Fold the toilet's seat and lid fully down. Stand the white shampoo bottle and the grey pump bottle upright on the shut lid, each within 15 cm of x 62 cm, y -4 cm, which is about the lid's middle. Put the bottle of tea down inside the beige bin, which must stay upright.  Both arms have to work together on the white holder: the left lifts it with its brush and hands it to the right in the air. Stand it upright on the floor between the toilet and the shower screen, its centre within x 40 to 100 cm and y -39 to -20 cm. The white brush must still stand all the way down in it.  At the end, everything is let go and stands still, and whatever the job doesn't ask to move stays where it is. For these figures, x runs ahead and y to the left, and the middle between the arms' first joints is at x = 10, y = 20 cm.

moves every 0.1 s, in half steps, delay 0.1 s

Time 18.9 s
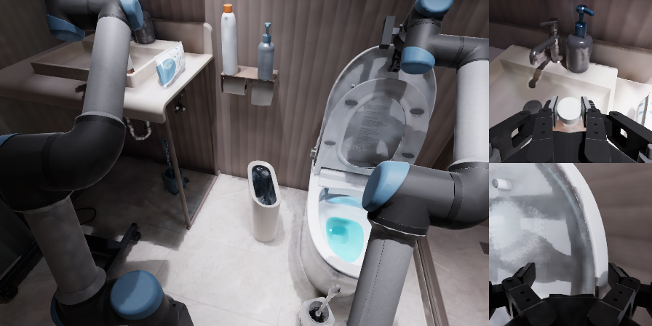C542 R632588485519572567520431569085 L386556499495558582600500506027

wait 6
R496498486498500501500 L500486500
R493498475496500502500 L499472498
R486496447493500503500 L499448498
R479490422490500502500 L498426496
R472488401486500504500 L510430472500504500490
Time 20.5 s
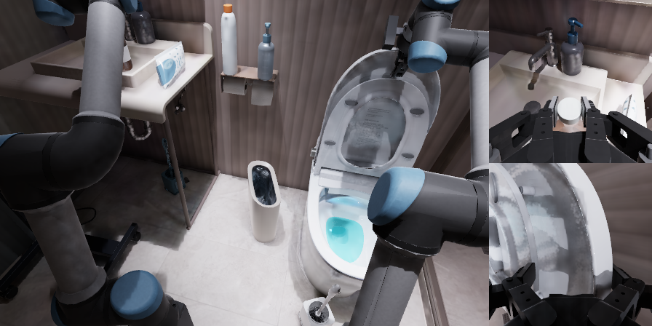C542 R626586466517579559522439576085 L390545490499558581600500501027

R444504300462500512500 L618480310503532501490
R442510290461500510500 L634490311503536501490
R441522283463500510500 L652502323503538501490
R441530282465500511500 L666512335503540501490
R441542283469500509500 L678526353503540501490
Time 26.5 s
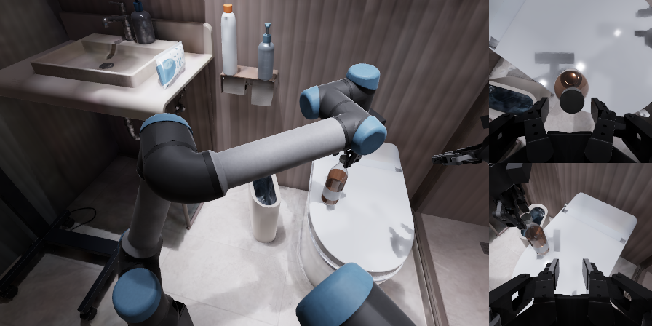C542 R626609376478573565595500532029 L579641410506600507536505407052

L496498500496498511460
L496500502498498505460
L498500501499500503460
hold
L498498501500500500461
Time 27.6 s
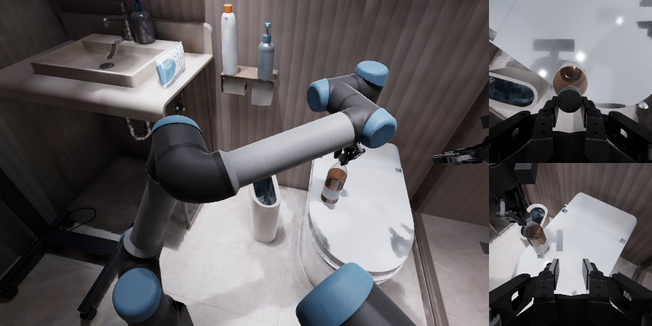C542 R626609376478573565595500532029 L579640410499600505536505407028

L421458565497508499490
L389464591497512499490
L365484617497514497490
L350502632497516497490
L348532642498516496490
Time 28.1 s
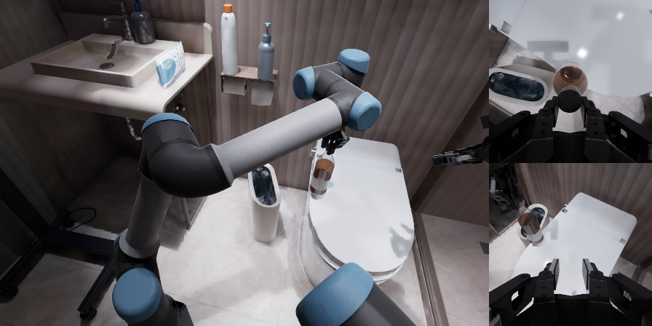C542 R626609376478573565595500532029 L567637420499600503532503405027

L351556645498518496490
L358578644498518496490
L363594642499518498490
L369604640499518498490
L370612637499518498490
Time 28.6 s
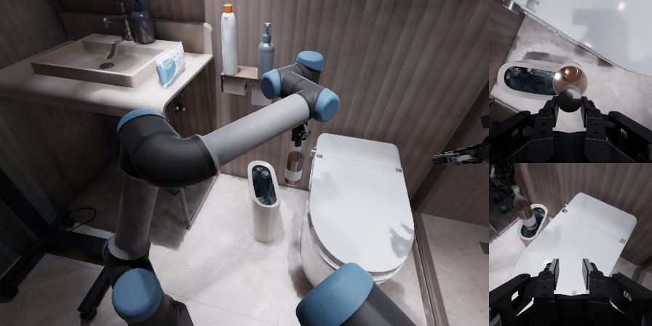C542 R626609376478573565595500532029 L546647442499600501523501403027

L379610628497518499490
L386608619497518499490
L408588594497514499490
L427568573497510499490
L453544547500506500490
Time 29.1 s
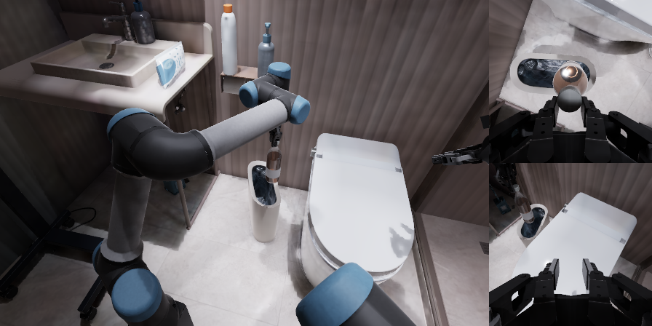C542 R626609376478573565595500532029 L528663461500600500514500401027

L472526527
L487514514
L494508507
L497504503
hold
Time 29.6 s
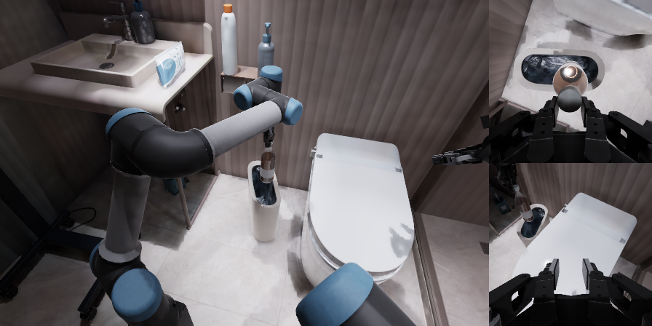C542 R626609376478573565595500532029 L524667465500600500513500401027

hold
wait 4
L502504510500502500490
L502510521
L505532541500504500490
L505552561499506498490
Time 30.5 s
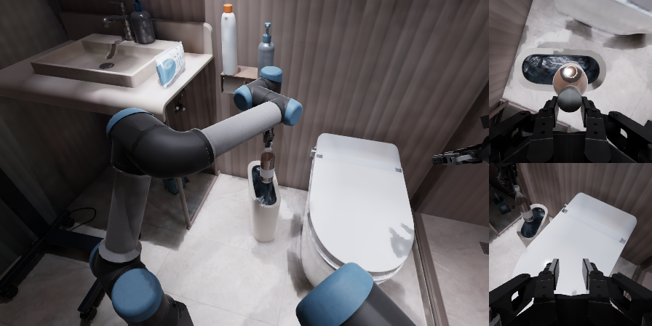C542 R626609376478573565595500532029 L524668467500600500512500401027

L504590555
L504622544
L503650527
L502672514
L501684506
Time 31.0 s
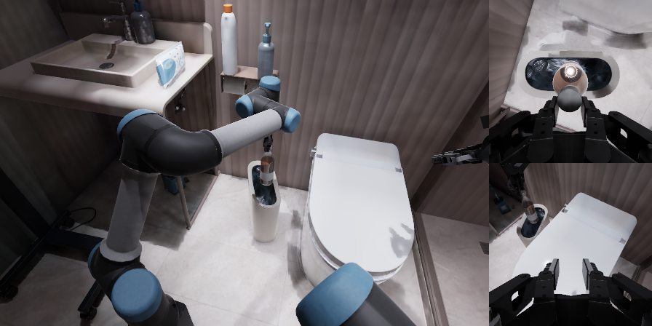C542 R626609376478573565595500532029 L524682473500600500510500400027

L499690503
L498694501
L500696500
L499696498
L499696498
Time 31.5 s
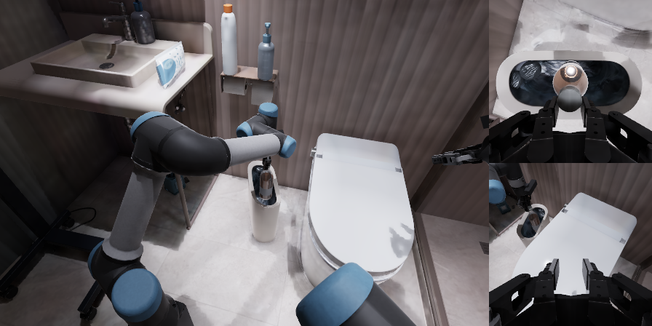C542 R626609376478573565595500532029 L525710474500600500510500400027

L499686498
L499676498
L499644498
L499618498
L499592498
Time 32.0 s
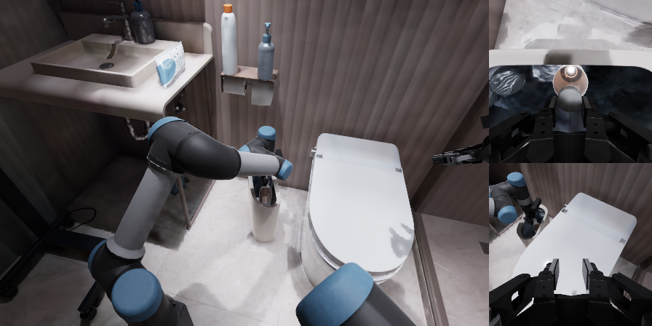C542 R626609376478573565595500532029 L525737474500600500510500400027

L499576498
L499562498
L499552498
L499538498
L499524498
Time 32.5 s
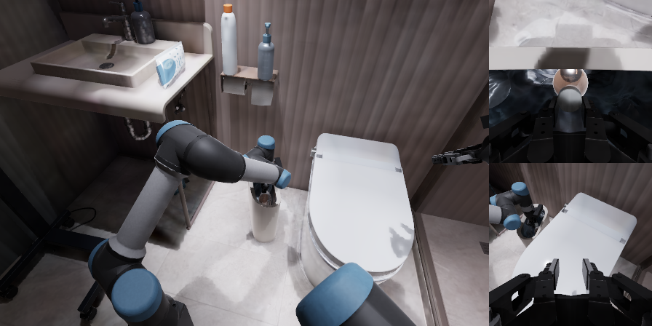C542 R626609376478573565595500532029 L524748474500600500510500400027

L499516498500500500523
L500510500500500500523
L500506500500500500523
L500504500498500501523
L500504500498500501516
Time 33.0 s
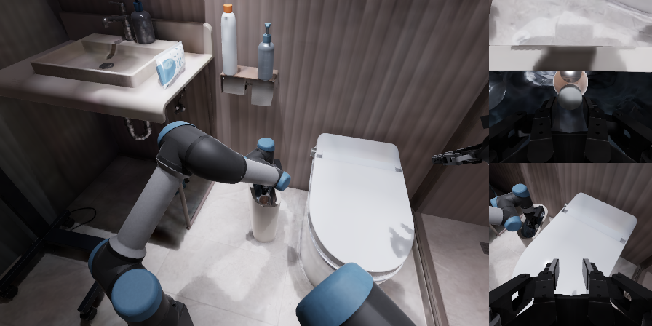C542 R626609376478573565595500532029 L524750474500600500510500400041

hold
hold
hold
hold
L500484500
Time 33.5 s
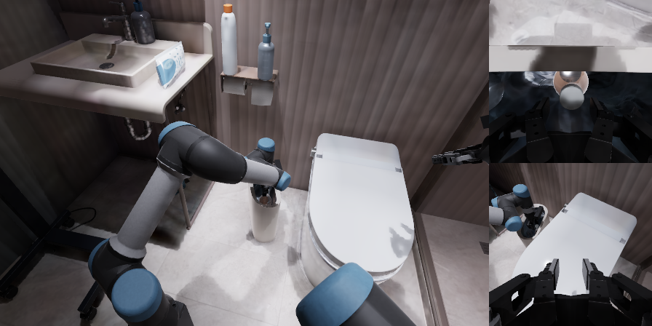C542 R626609376478573565595500532029 L524751474500600499510499400050

L500472500
L500432500
L501392502
L503354501
L503326503
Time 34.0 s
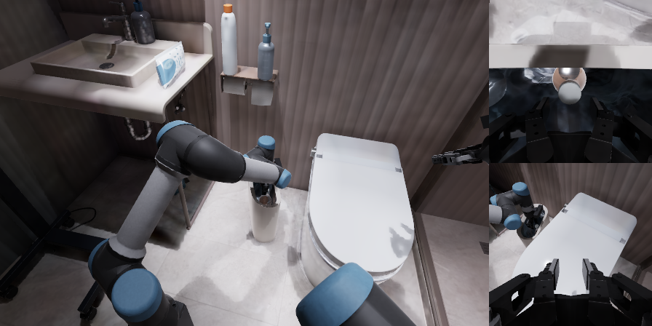C542 R626609376478573565595500532029 L524746474499600498510498400050

L511338480504500494477
L519358457504498489477
L534390411505496481477
L547418371506494473490
L558442336507492466491
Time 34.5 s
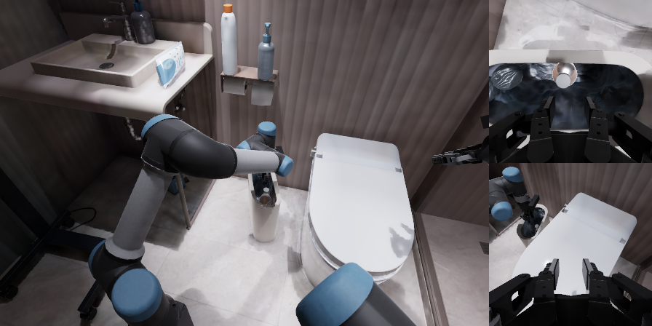C542 R626609376478573565595500532029 L525727469502600499510499401032

L564458311508492462500
L568474294507490460500
L569488287509490459500
L568504283509490459500
L565516282509490459500
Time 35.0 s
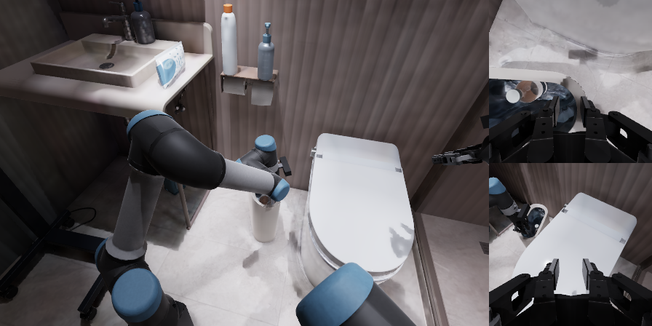C542 R626609376478573565595500532029 L535723442520598503515500401027

L561530284509492459500
L558540286507492460500
L555552289508492462500
L552560292508494462500
L547574297506494465500
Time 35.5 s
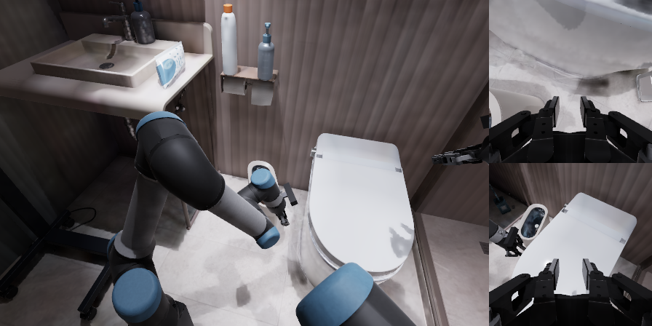C542 R626609376478573565595500532029 L544730410539592508520500402027

L544586298506494465500
L538594301507496466500
L534600302505496467500
L531606304506498469500
L527608305506498469500
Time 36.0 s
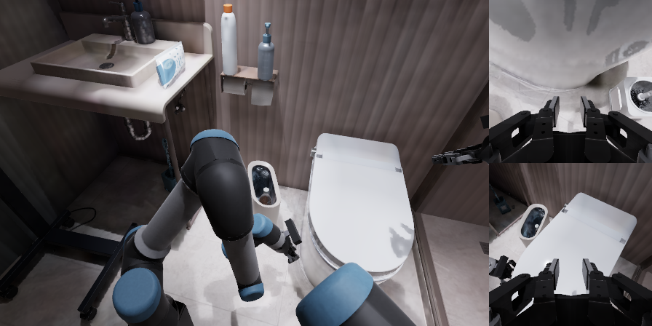C542 R626609376478573565595500532029 L552743380554583513522500403027

L522604318505500472500
L517598333506500473500
L512578366504500479500
L508560397504500483500
L504536433502500490500
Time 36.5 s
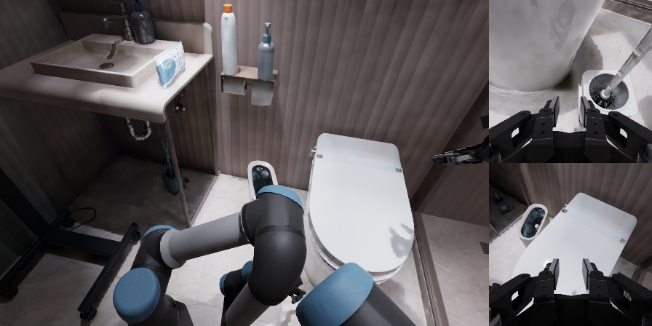C542 R626609376478573565595500532029 L555759355565574515523500403027

L502520460501500493500
L501508478
L502502488
L501500493
L500498496
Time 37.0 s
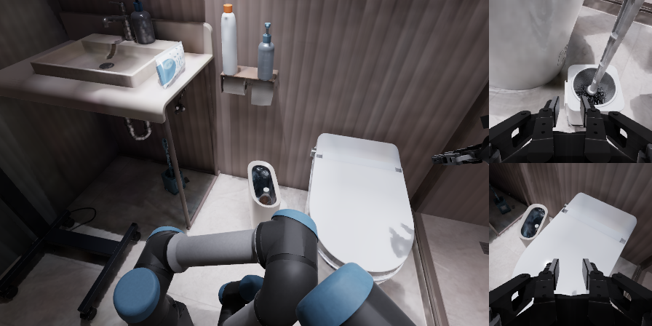C542 R626609376478573565595500532029 L556763348567572516523500403027

L500498496
hold
hold
hold
hold
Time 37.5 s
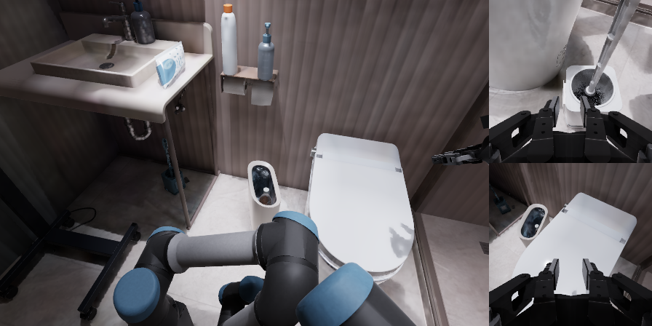C542 R626609376478573565595500532029 L556763348568572516523500403027

hold
L509506505
L520514507
L544534511500496500500
L568552516500494500500
L574564520
L574568520
L563564519
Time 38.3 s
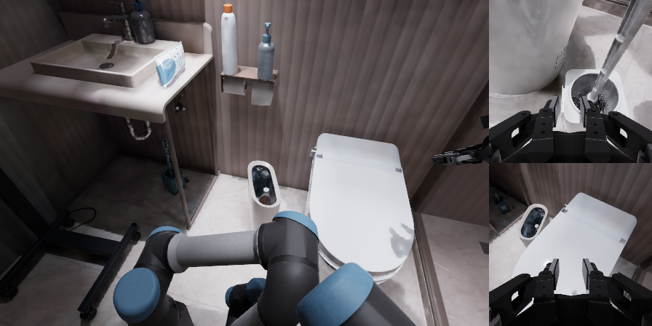C542 R626609376478573565595500532029 L563768349568572517524500403027

L551558517
L539550514
L532542513
L521530508
L514520507
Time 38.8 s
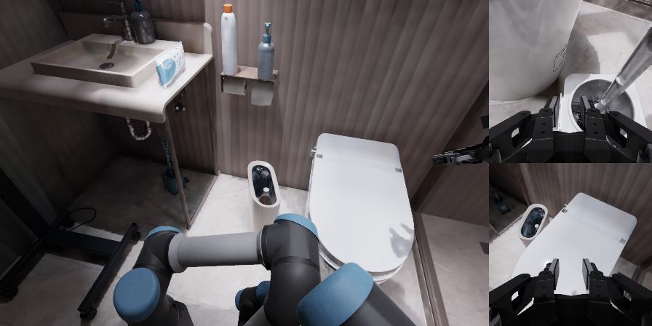C542 R626609376478573565595500532029 L570776351568572518525500403027

L509512505501500502473
L504508505501500502473
L502506506501500502473
L502504504
L501502502500500500486
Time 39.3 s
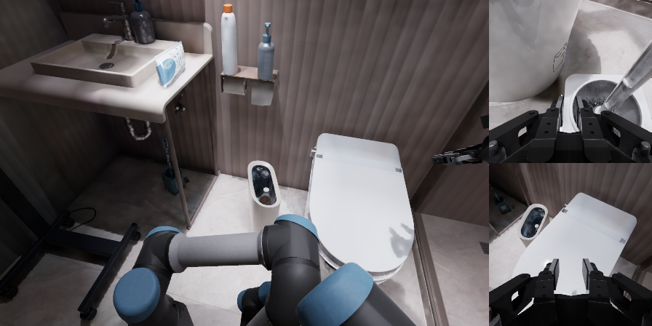C542 R626609376478573565595500532029 L571778351567572518525500403014

L498500501500500500486
L498500501500500500486
L498494501
L498488501
L498472501
L498456501
L496428500
L494404501
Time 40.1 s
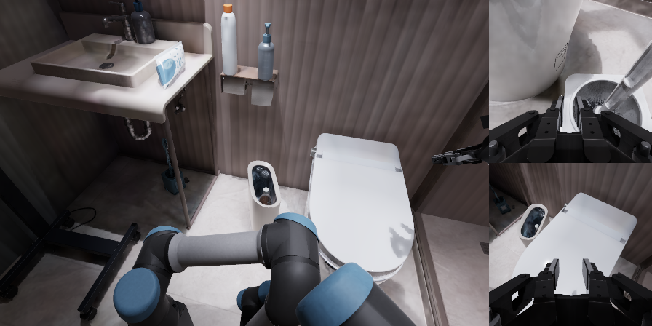C542 R626609376478573565595500532029 L571777352567572518525501403014

L479380502499504498490
L467362504499506498490
L450342506499508498490
L439328509499510498490
L429316513498510496490
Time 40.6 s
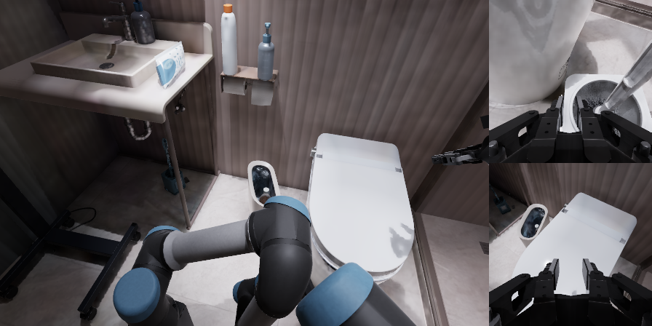C542 R626609376478573565595500532029 L567761352566573516523501403014

L426310515500510496490
L423306518500508496490
L424306522500508496490
L426304525501506497490
L428304531501506497490
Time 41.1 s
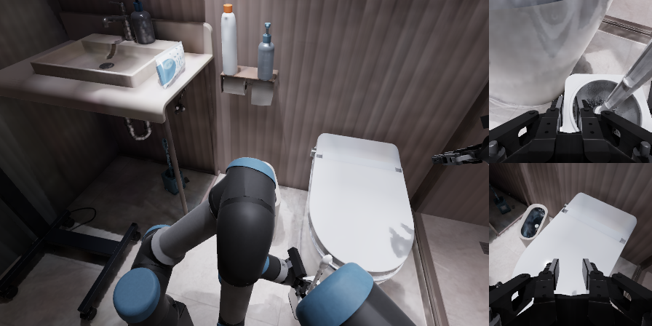C542 R626609376478573565595500532029 L556734355567573513518501402014

L433304536
L434304539
L442302547
L446302552
L456302560501498497490
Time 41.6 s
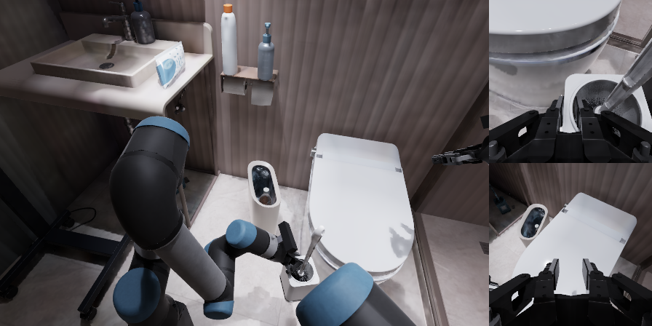C542 R626609376478573565595500532029 L546706360567573512516501401014

L468302566501494497490
L483304577501492497490
L498308586500490496490
L520316596500486496490
L537324606500484496490
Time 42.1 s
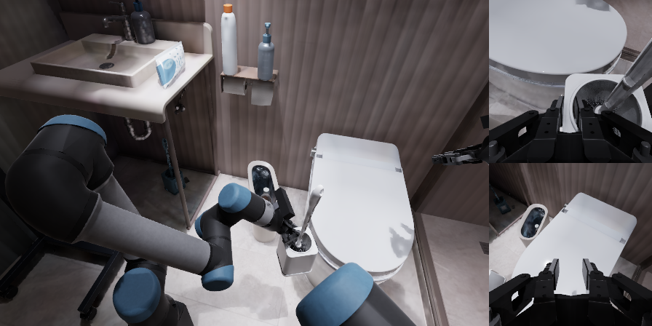C542 R626609376478573565595500532029 L543679371567573514519502402014

L563342615501482497490
L580356620503480497490
R494506507 L601378624503478497490
R489514516500498500500 L616398627501476497490
R475534537500494500500 L631420627501476497490
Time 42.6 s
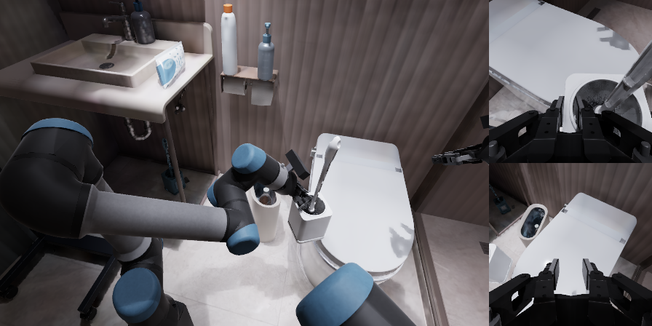C542 R626609376478573565595500532029 L553657388566573521528502404014

R464552557500490500500 L639438625501474497490
R452570575500486500500 L642458617502476499490
R442582588500484500500 L641472609502476499490
R436588595500482500500 L629482597502480499490
R432592599500480500500 L617490585500482500490
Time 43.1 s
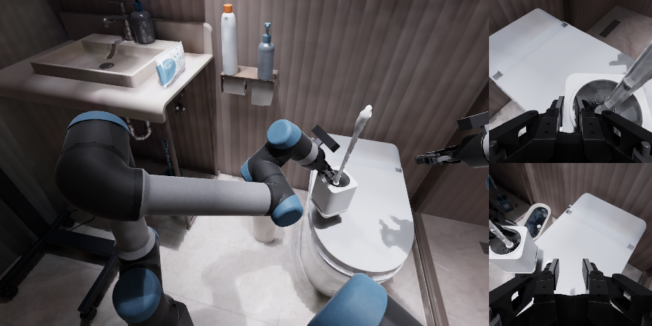C542 R621617384475573564593500537029 L573649406563572529540502408014

R434592598498482501500 L597494569499484498490
R433590597498482501500 L581496557499488498490
R443576581498486501500 L562496543499490498490
R454562566500488500500 L547496532502492499490
R468542542500492500500 L530496520
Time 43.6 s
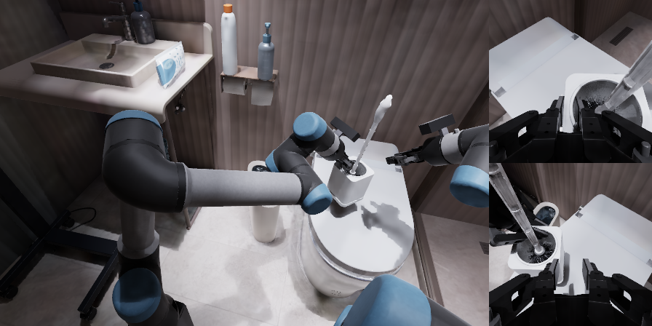C542 R612630399469573561589500546029 L588649416560572534547502412014

R481526526 L518496512
R488514514 L509496507
R494508507 L505496502
R495506504 L504494498
R496504502 L502494499
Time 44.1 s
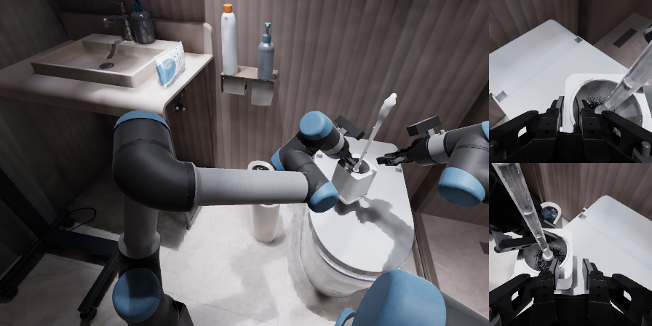C542 R609634403467573560588500548029 L590649418559572535548503413014

L501496497
L501496497
L501498497
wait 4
R497506508
R493512514500502500500
R481530532500504500500
R473548549500506500500
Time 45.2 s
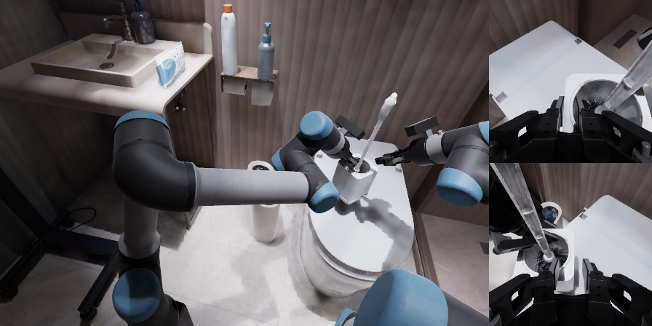C542 R608635404467573560588500548029 L591648418560572536549503413014

R470556552
R470560552
R474556546
R479552537
R483544531
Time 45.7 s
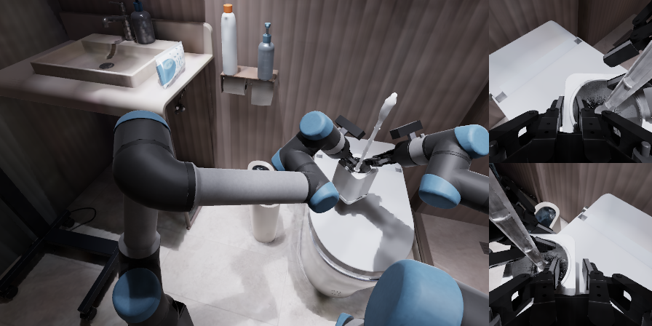C542 R604642411469573561589500546029 L591648418560572536549503413014

R487538525
R492526517
R494518511
R496510506500500500470
R497506503500500500470
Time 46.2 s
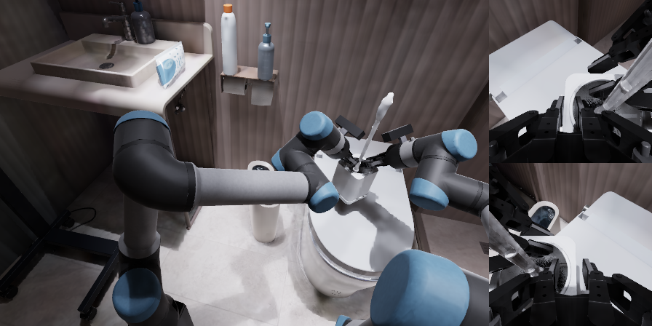C542 R602647414469573561589500546029 L591648418560572536549503413014

R498504501500500500470
hold
R500500500500500500481
R500500500500500500486
R500500500500500500486
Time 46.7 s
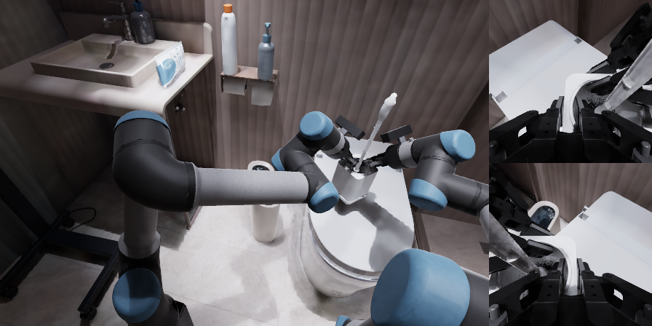C542 R602648414469573561589500546014 L591648418560572536549503413014

R500500500500500500486
L500498500499500498514
L500496500499500498510
L500496500499500498510
L500498500499500498510
L491488495
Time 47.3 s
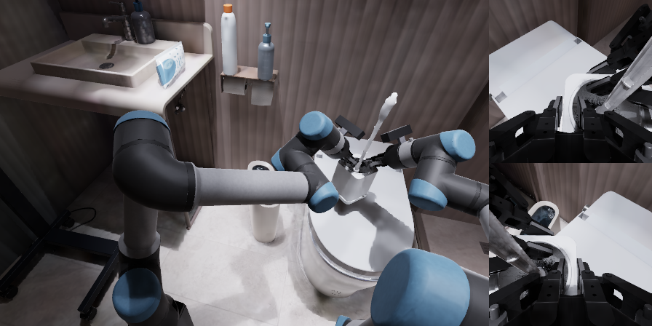C542 R602648414469573561589500546014 L591648418560572535548503413022

L486480493
L469460485
L457442477
R506502499500502500490 L438428477
R513502499500504500490 L423420479
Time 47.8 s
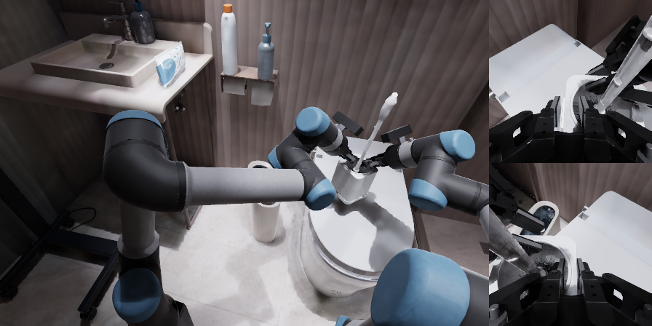C542 R602648414469573561589500546013 L588643417561571535548502413024

R530508498500510500490 L400416500501498502540
R545512498500516500490 L379414522502496499540
R570518496500524500490 L372418566506490493540
R591524493500530500490 L371422604508484488540
R619524488502540499490 L376426636512478482540
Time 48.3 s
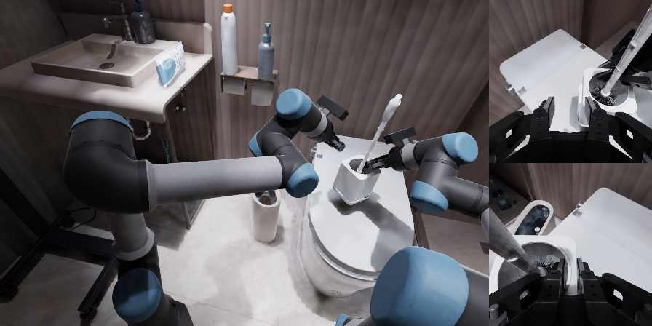C542 R606650414472573562591500541013 L573629418561570537550502413045

R640524485502546499490 L378428657513472479533
R660516481501554497490 L381428669516470478521
R671510478501558497490 L380428676516468478521
R679502475499560498490 L381428678518468477509
R684498473500562500490 L382430682518468477500
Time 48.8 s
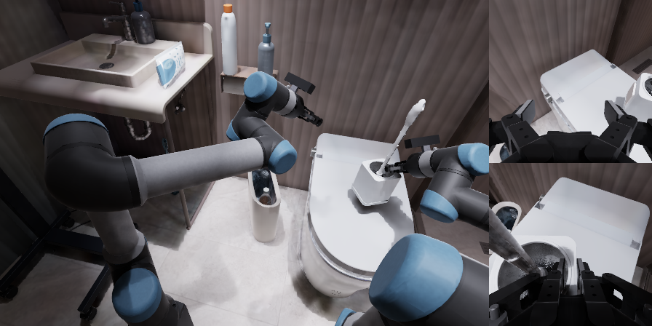C542 R627653412489573567598499518013 L554617441563560550562501421084

R686494472500562500490 L385434683519468479500
R687492469502564499490 L386438684520470481500
R687496469501564497490 L386438684522470480500
R687500469501564497490 L384440685523470482500
R685514470501566497490 L384442685523468482500
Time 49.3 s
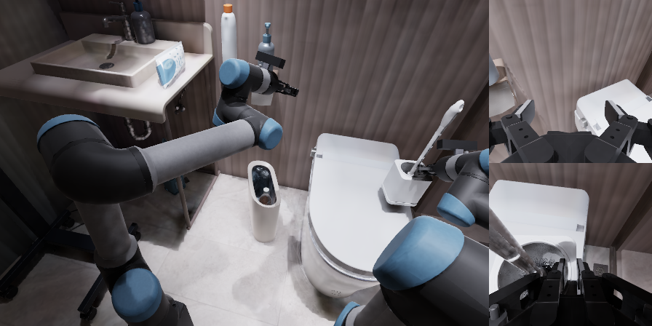C542 R654653408511573567599499485013 L537604467560545566574501432085

R683526471501566497490 L384442685523468482500
R674546473501564497490 L392448673521470484500
R665562474501562497490 L398454662520472485500
R642574480499556498490 L419468631515478489500
R621582483499548498490 L438482603512482493500
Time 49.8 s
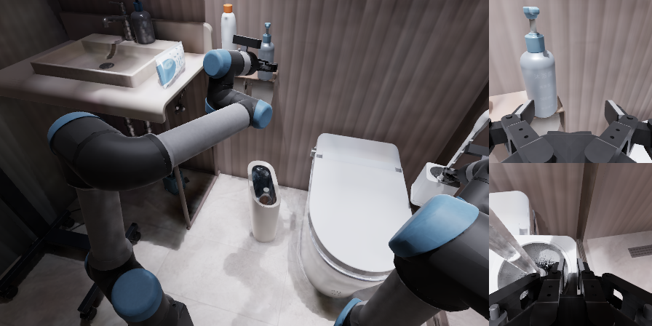C542 R680658404533573560589498454013 L519593493553530579583500445085

R597578487499540498490 L461496571507488497500
R577572491501532497490 L479506546502494499500
R556556493501524497490 L491514530
R539542494502516499490 L498518520
R526528495500510500490 L503520516
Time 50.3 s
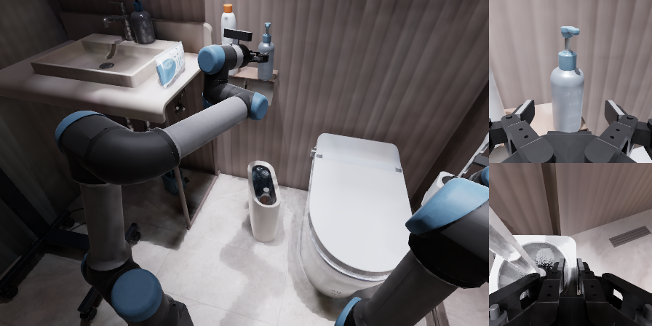C542 R694670402544573552578498437013 L513589502549525584586499449085

R515516495 L504522514
R510508498 L503520512
R507504497 L503516507
R506500498 L502510504
R506498498 L501504502
